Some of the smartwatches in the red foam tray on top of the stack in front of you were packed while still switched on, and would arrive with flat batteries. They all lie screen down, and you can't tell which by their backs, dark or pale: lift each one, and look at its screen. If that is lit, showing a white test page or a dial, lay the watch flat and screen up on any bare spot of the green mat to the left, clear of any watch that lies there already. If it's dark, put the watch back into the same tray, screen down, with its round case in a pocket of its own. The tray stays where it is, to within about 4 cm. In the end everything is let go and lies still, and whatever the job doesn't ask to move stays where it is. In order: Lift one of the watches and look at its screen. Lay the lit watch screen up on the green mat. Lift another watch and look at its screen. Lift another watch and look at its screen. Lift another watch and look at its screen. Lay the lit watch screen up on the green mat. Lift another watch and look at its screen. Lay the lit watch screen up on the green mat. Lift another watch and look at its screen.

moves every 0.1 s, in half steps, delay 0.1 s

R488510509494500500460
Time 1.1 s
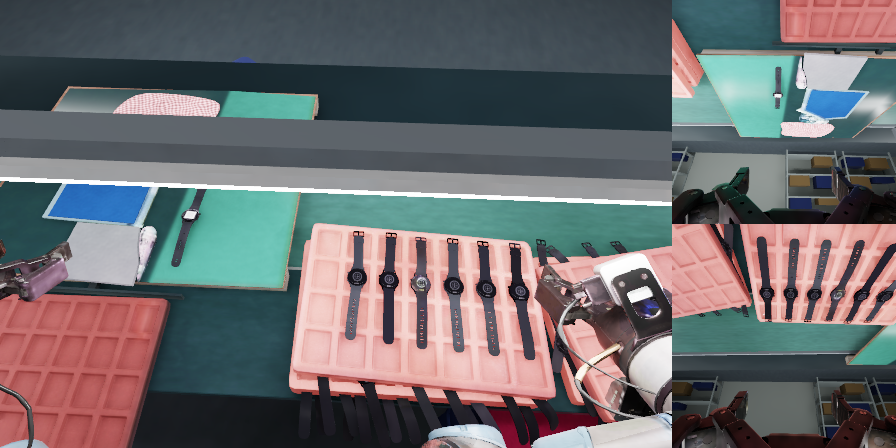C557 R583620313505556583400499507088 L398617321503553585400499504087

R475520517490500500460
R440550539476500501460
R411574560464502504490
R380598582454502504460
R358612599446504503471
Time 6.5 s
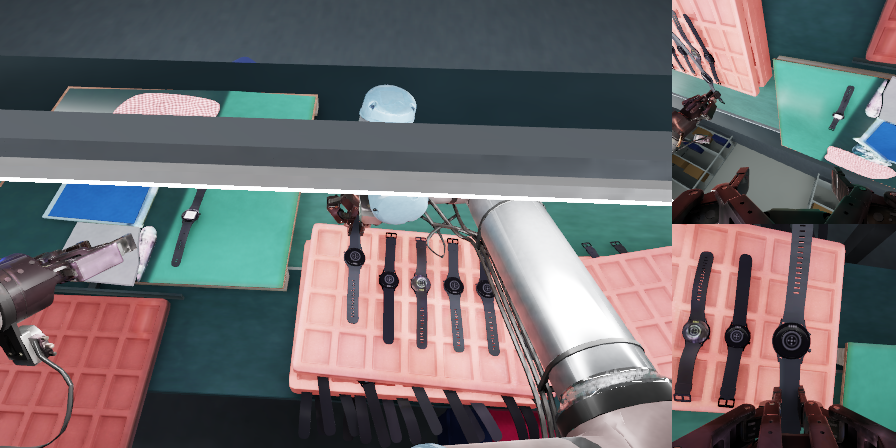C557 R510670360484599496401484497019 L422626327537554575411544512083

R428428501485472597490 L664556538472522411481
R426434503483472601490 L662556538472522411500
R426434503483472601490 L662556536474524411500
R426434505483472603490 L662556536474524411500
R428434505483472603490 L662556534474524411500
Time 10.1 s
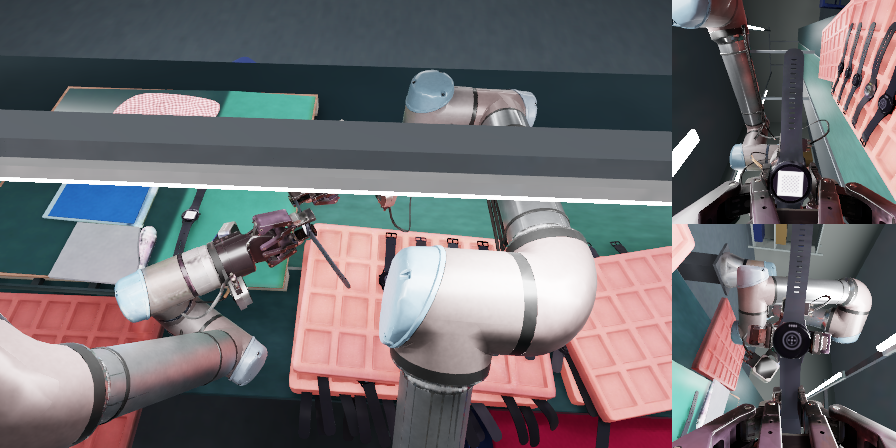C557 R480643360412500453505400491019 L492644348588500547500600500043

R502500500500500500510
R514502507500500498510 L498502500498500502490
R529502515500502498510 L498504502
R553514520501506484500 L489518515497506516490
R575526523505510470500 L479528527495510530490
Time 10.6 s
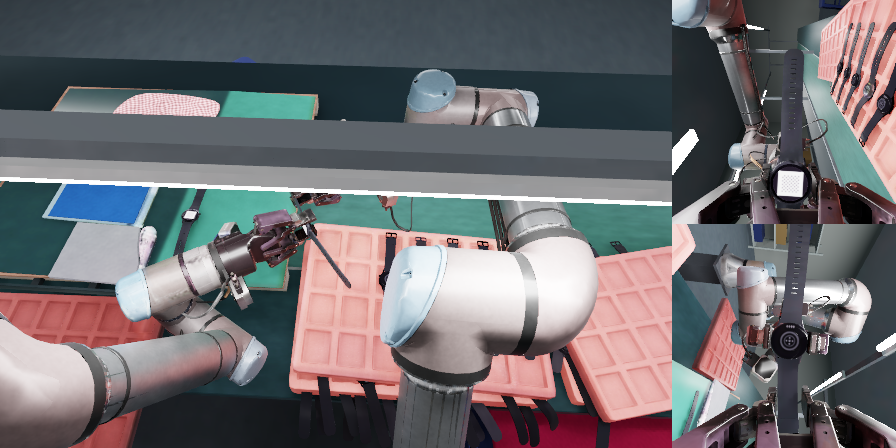C557 R481643360411500454504400491029 L492645349589501547500600499043

R587544516508518448500 L462550548490516553490
R594558508511524429500 L449570564487520571490
R596568502512528415500 L440584577484524585490
R598574497514532407500 L432592583482528591490
R598578495515534401500 L426596586480530595490
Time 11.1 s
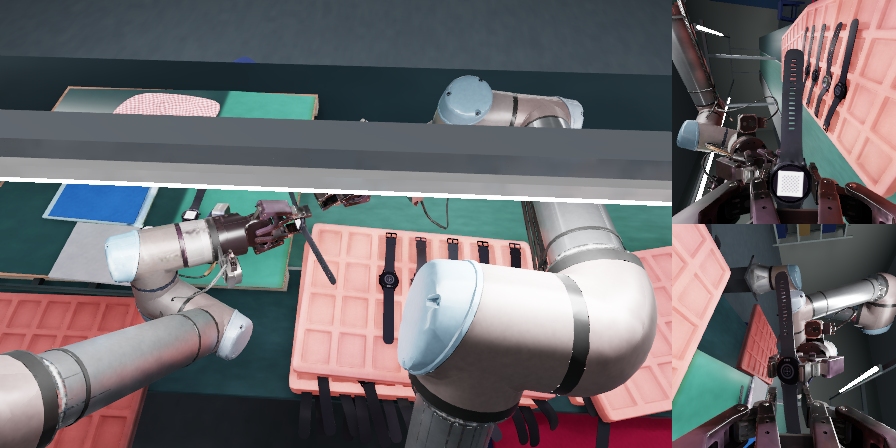C557 R494650362412527461476404488029 L487654357588528539471596496043

R600578495517536399500 L422598588479532599490
R600578495517538399500 L418602590477534603490
R602578497517538399500 L414604592477534609490
R604578497517538399500 L410606594477536611490
R602576495517536399500 L408606594477536613490
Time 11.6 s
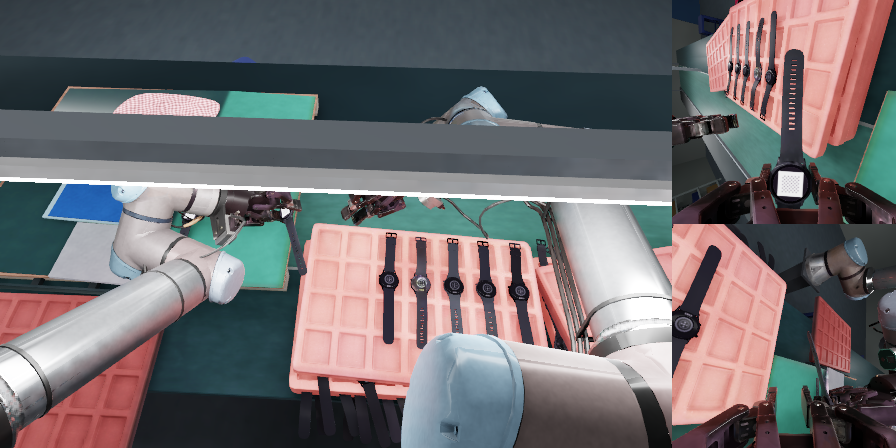C557 R508662360433571478430430489029 L478668370569569524430572494043

R604576495519536397500 L408608592475536613490
R604576495519536397500 L414606590477534609490
R596584496518534405500 L424610580479530597490
R588594496516530415500 L433616573482528585490
R566588497513524435500 L452602554487520561490
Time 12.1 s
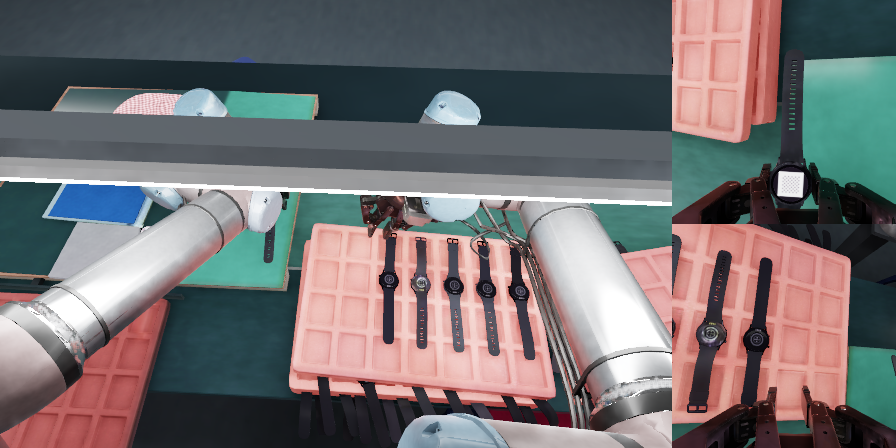C557 R523674359476597494403476500029 L465685384522597506403522503043

R548580498510516455500 L468586538492514542490
R528556499507510472500 L481558523495508524490
R516540499503506486500 L491536512497504512490
R508524500502502492500 L496520506498502506490
R504514500 L498512502
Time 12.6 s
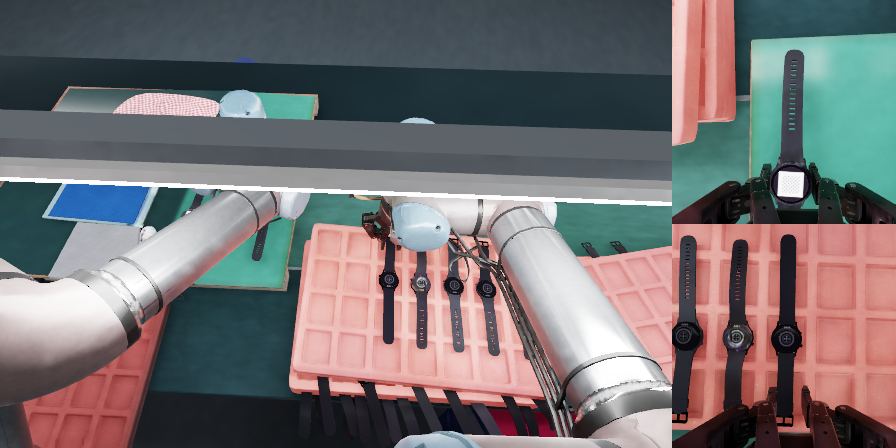C557 R530685359499600500400499508029 L460696390501600500400501509043

R500508500 L500506502
R500506500 L500504502
hold
hold
hold
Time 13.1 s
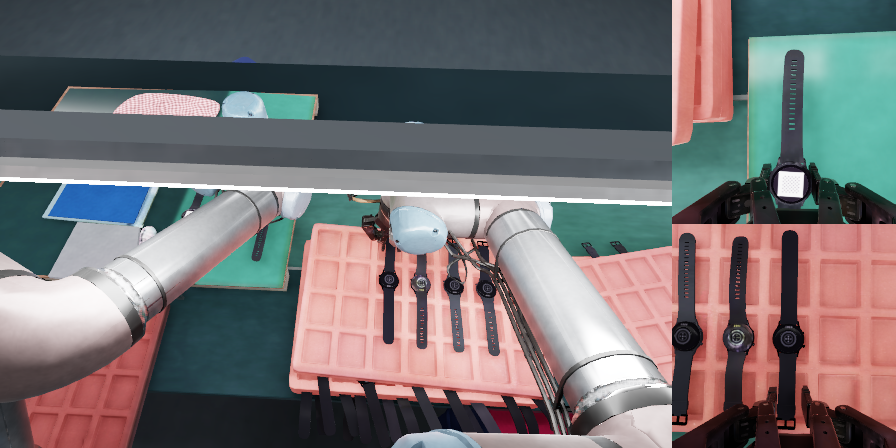C557 R531686359500600500400500508029 L460697390500600500400500510043

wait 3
R502512498500502500500 L500514500
R502526494 L500530500
R502540494 L500550498
R502552496 L500564496
R502548498 L500560496
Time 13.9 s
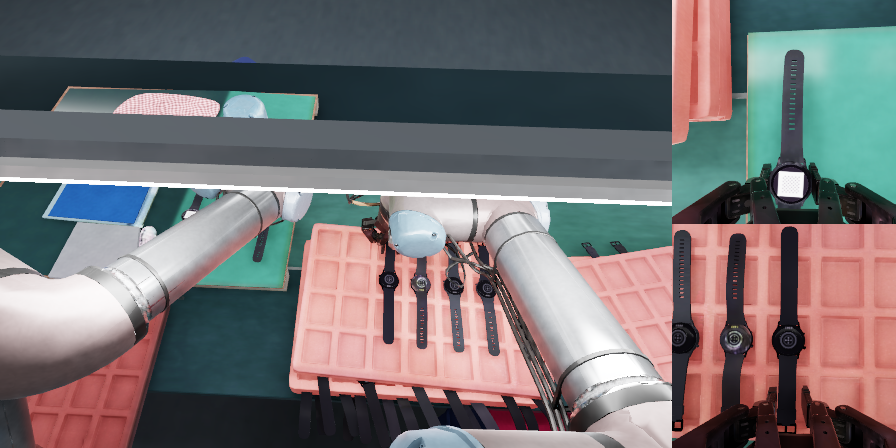C557 R531689358500600500400500508029 L460700390500600500400500510043

R502542500 L500550498
R502528500500502500471 L498534498500500500514
R502516500500502500471 L498520498500500500510
R502508500500502500471 L498512498500500500510
L498506498500500500510
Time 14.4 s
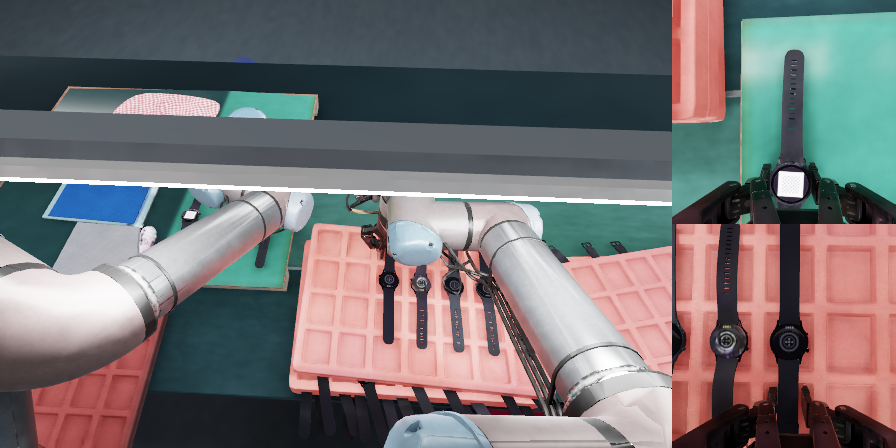C557 R531694358500600500400500509024 L460706390500600500400500510043

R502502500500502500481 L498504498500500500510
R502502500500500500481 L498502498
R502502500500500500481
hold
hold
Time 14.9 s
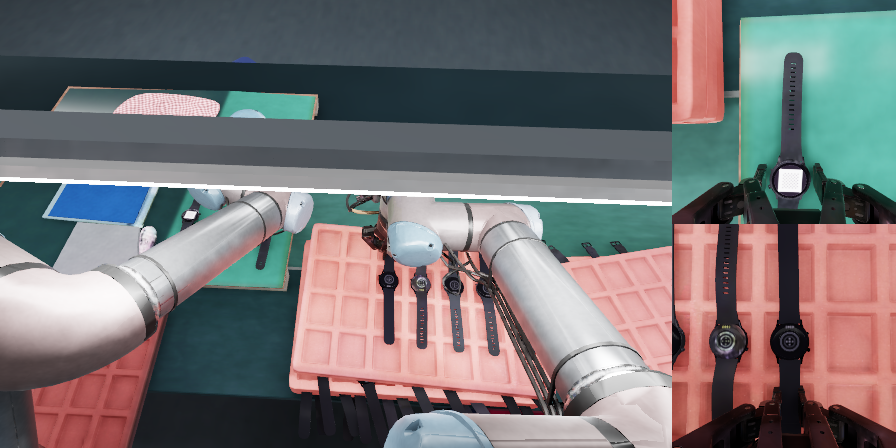C557 R531694358500600500400500509019 L460707390500600500400500510053

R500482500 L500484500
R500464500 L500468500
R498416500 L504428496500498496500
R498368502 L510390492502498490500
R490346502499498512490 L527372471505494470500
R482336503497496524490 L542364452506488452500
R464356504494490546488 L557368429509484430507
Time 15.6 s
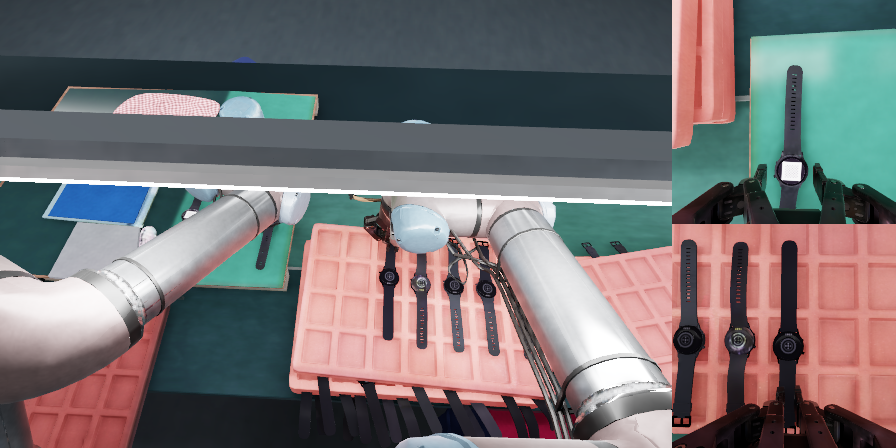C557 R531682358499600499400499509009 L461697388505600500401505509053

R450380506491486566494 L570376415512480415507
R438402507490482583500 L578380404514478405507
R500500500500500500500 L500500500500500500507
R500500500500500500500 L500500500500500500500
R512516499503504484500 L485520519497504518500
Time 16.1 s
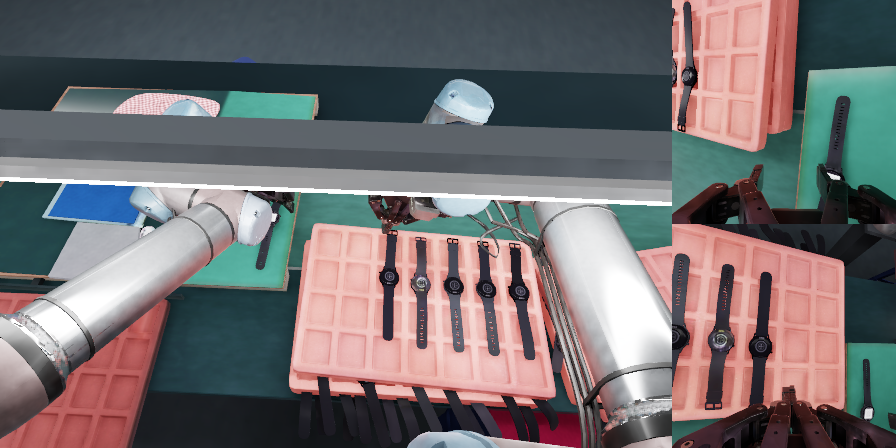C557 R525667358474596494404474504000 L470682379538592507408538501060

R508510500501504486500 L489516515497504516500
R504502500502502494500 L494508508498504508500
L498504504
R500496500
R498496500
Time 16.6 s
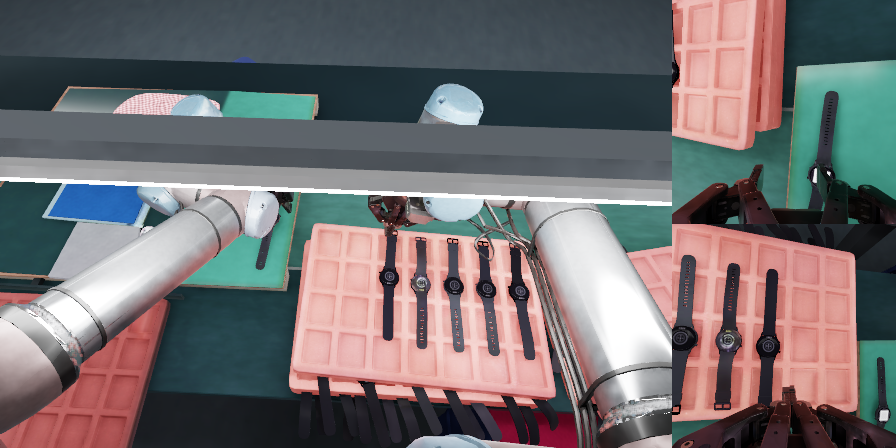C557 R527670358479598495402480506000 L468684381531595505405531503060

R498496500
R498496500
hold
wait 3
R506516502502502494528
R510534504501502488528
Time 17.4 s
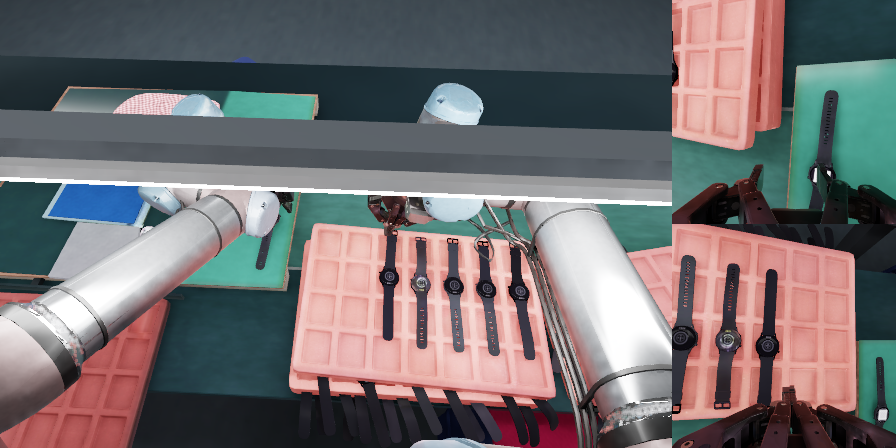C557 R527669358480598496402480505000 L468684381531595505405531503060

R522572509505506474528
R531608511506508462528
R531608511506508464513
R526594509506508468500
R518566505503506478500
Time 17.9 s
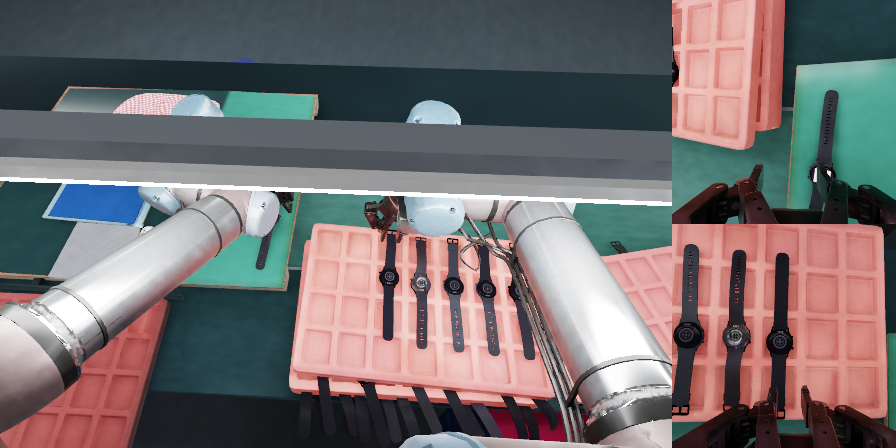C557 R530679360493600499401493508028 L468684381531595505405531503060

R512542503501504486500
R506524500500502492500
R504514500
R502508498
R500506498
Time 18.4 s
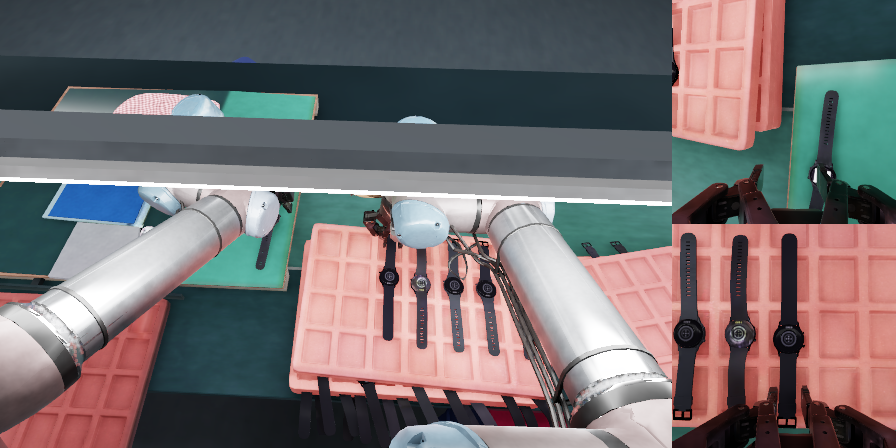C557 R532685360500600500400500510028 L468684381531595505405531503060

R500506498
R500504500
hold
hold
hold
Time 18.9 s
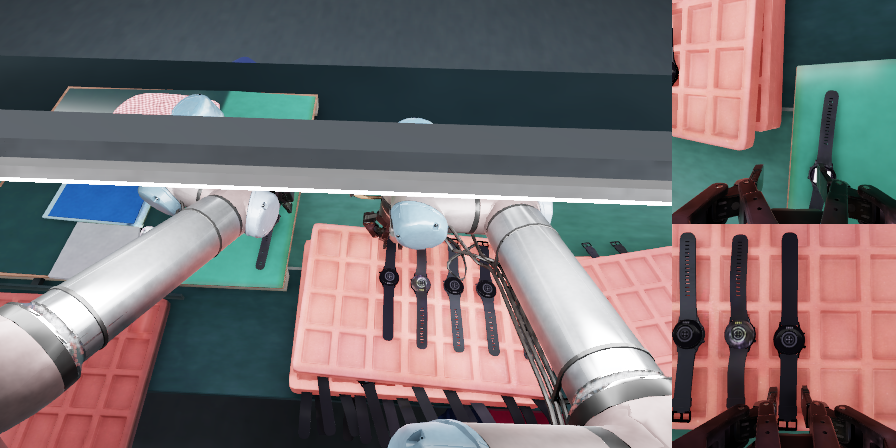C557 R532686360501600499400501510028 L468684381531595505405531503060

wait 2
R500508492
R499520484
R499538482
R499552482
R499550488
R500544492
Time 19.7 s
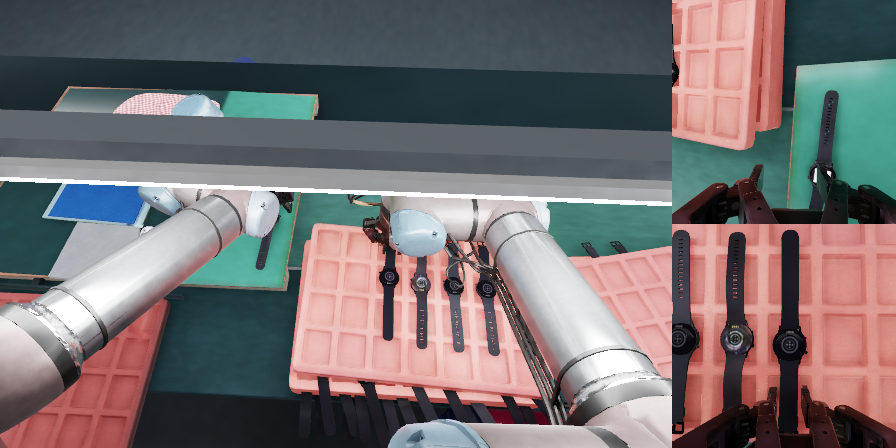C557 R531689358501600499400501510028 L468684381531595505405531503060

R500532496500500500472
R500520498500500500472
R500510498500500500472
R500506498
R500502498500500500481
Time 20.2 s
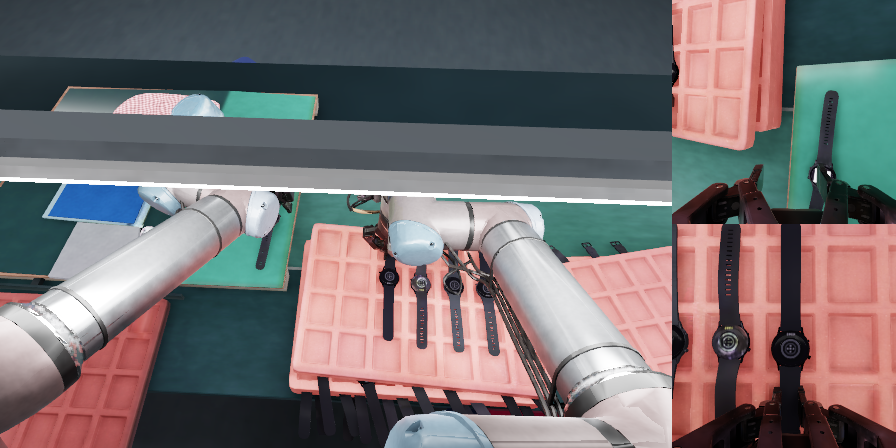C557 R531694358501600500400501510019 L468684381531595505405531503060

R500502498500500500481
R500500498500500500481
hold
hold
hold
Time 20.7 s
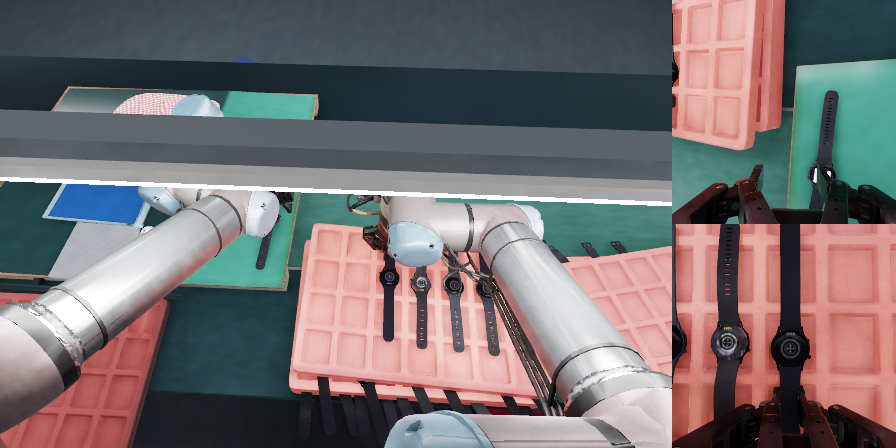C557 R531694358501600500400501510019 L468684381531595505405531503060

hold
R500480500 L506492494502498494500
R500464500 L509486488502496490500
R500414500 L523470471505492474500
R498368502 L534456456506490460500
R490346502499498512490 L543442444507486446500
R482334503497496524490 L551430434509486436500
R466356504494490546490 L555424427509484430500
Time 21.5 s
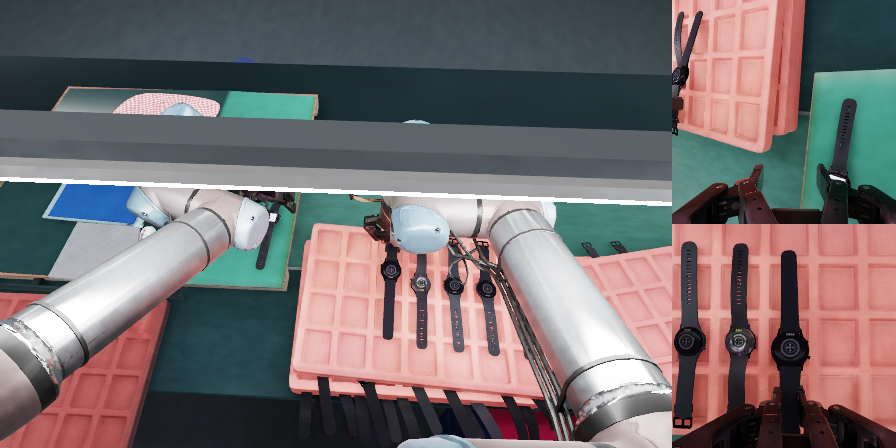C557 R531682358499600499400499510019 L472679376545589509411545501060

R452378504493486566490 L556420423509484428500
R440402505490482583490 L556416421509484426500
R434416505490480593490 L556416421509484426500
R430424507489478599490 L556414419511484425500
R428430509489478603490 L554414417511484425500
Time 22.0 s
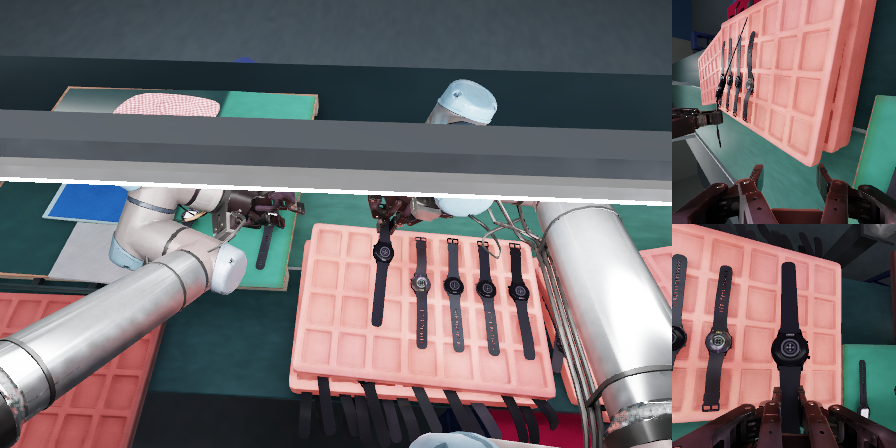C557 R524666358466594493406466503019 L481668366573566518434575497060

R428430511489478605490 L554414417511484425500
R428430511489478605490 L556418415509484426500
R431430513487480605490 L556418415509486426500
R431430513487480605490 L554418413509486426500
R433432513487480605490 L550424420509486432500
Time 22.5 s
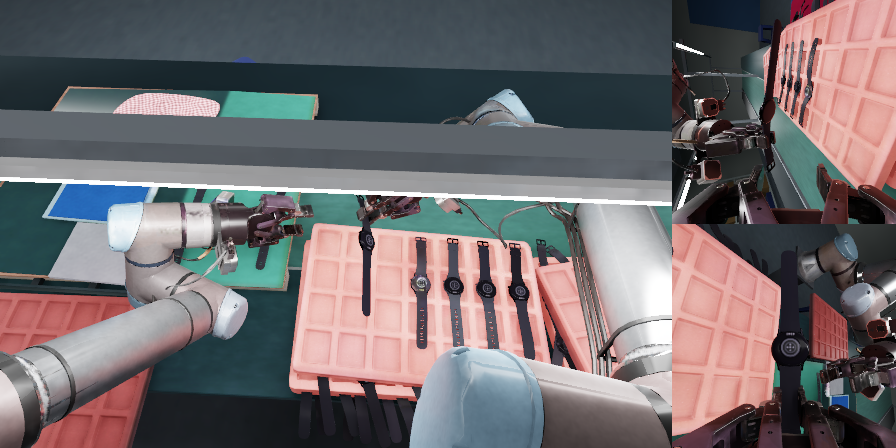C557 R512656358425562479437422497019 L489654355590532529467594497060

R433432515487480605490 L545432428507488438500
R441438515488482595490 L531450444506490452500
R447442515488486587490 L522466461502494466500
R459456512491490564490 L513480475501496480500
R470466509494494544490 L507492486499498488500
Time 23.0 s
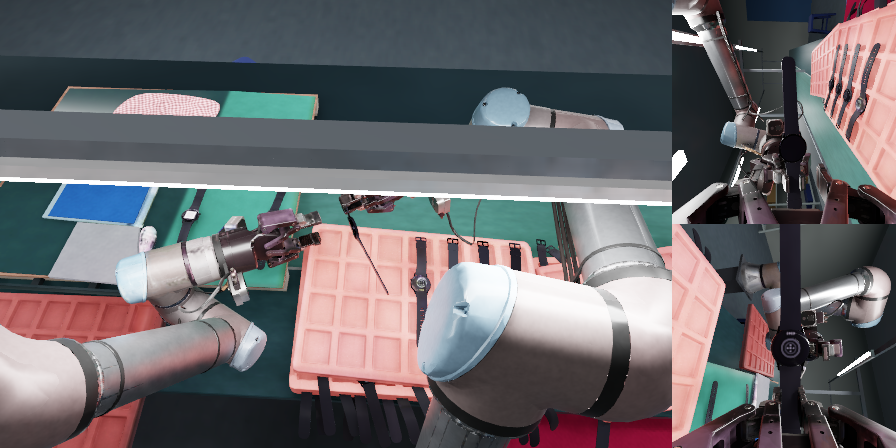C557 R503648360407516467484401499019 L495645345593504536496600500060

R482478507497496526490 L504498492
R490486502499498514490 L502500496
R494492502500500508490
R498494500
R498496500
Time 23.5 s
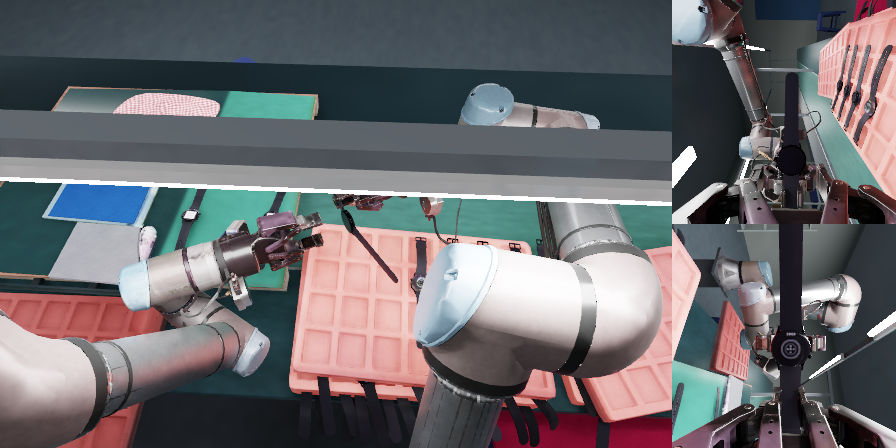C557 R500645360407501465499400500019 L496644344593500536500600500060

hold
hold
R504502498500500492490
R510506496501502484490
R524516489504508462490
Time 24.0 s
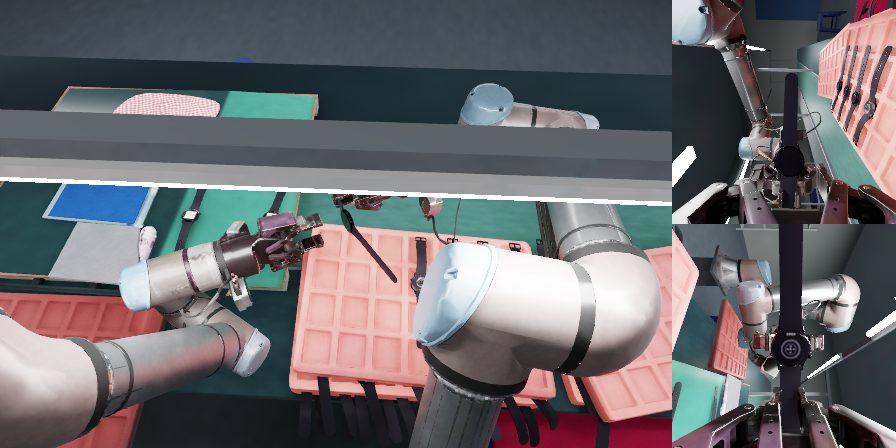C557 R500644361406501465499400500019 L496644344593500536500600500060

R537524480507512442490
R551534476510518423490
R561540471514520409490
R567542471515524401490
R571544471515526397490
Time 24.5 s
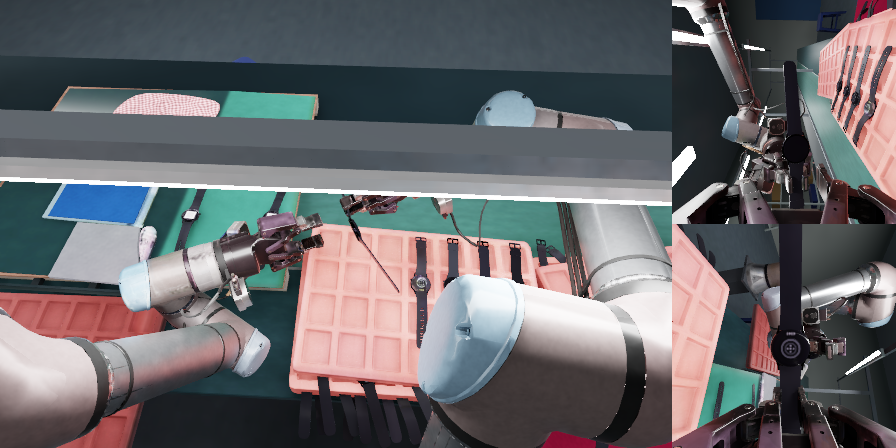C557 R505648357409530470470405497019 L496644344593500536500600500060

R573544471517526395490
R575544472517528395490
R575542472517528395490
R575542472517528395490
R577540472517528395490
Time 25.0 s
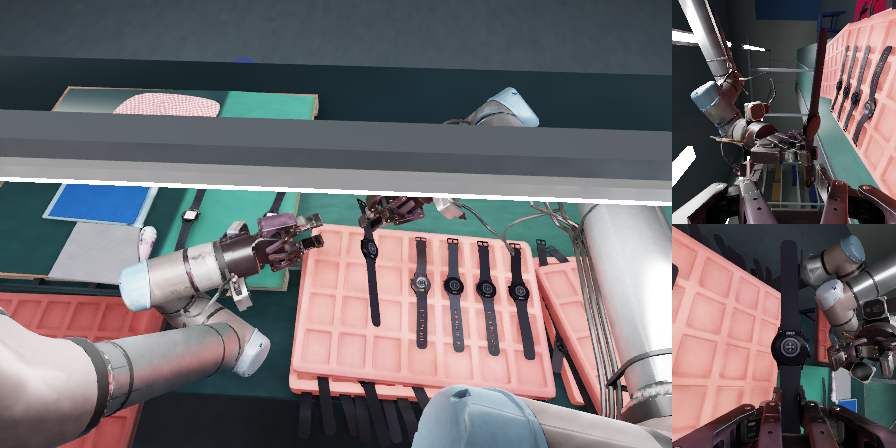C557 R515656352436575483424435497019 L496644344593500536500600500060

R577538472519526395490
R573544475517524401490
R569552477518522407490
R556580491515518427490
R542606506511514445490
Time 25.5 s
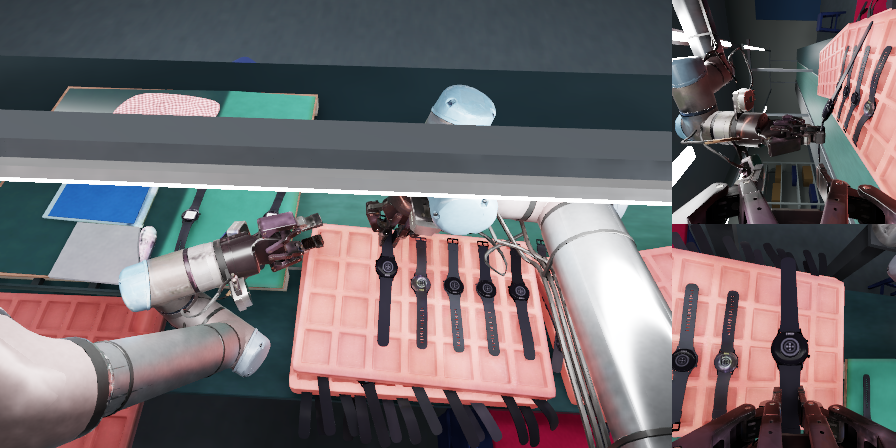C557 R526663348481598495402481503019 L496644344593500536500600500060

R529630531508510466490
R520648549505506480490
R515642553504504490490
R511632554
R508604540
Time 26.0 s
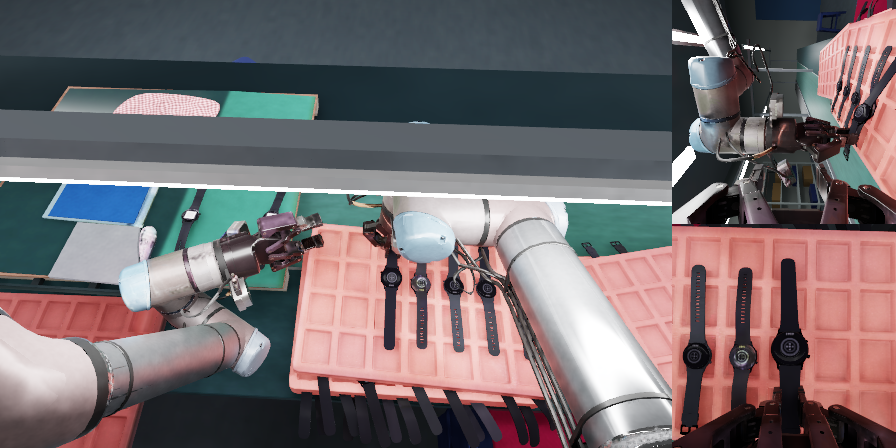C557 R530681352500600499400500507019 L496644344593500536500600500060

R505578526
R505550514500502500514
R502528508500502500510
R502514504500502500510
R502506502500502500510
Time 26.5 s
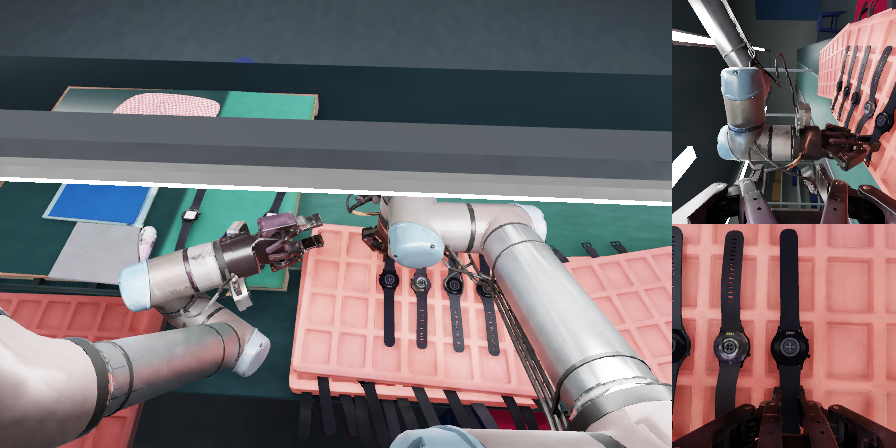C557 R531693356500600500400500507022 L496644344593500536500600500060

hold
hold
hold
hold
R502486500
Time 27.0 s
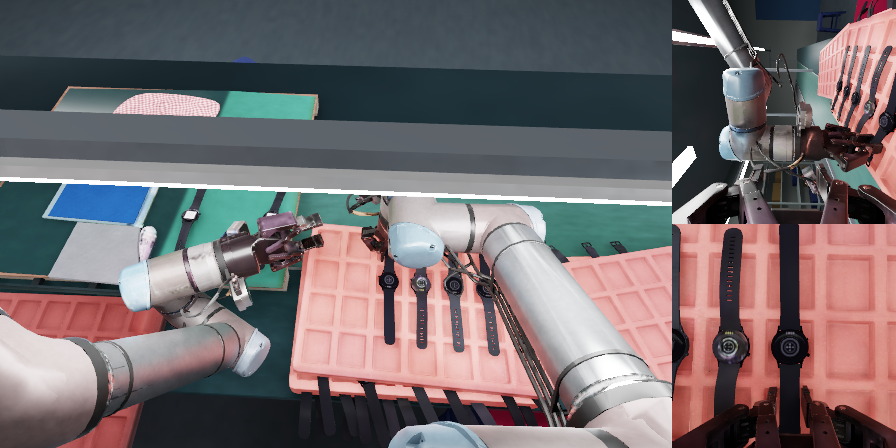C557 R531693356500600500400500508028 L496644344593500536500600500060

R500472500
R512454499
R522436503
R562448503
R596464506
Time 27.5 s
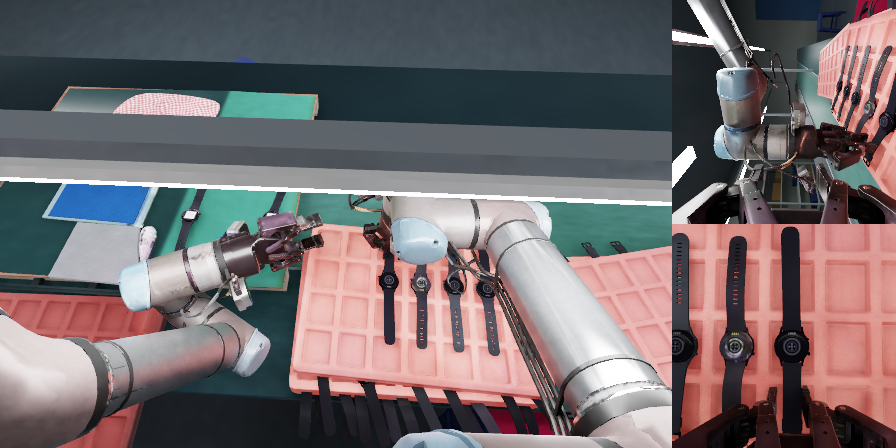C557 R532689356500600499400500509028 L496644344593500536500600500060

R604480505
R600490505
R572496503
R546498502
R526498501
